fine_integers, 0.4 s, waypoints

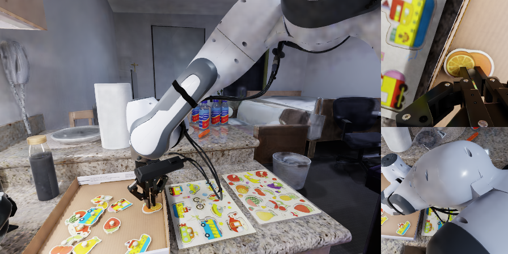R 547 304 19, 2 -1 -100, -17 99 -2, 13. Camera 10 421 413, 87 -43 -25, -44 -90 0
54676,30368,1945,-2683,31081,-264,1256

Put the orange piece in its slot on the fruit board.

54575,30596,3708,-2689,31083,-272,0
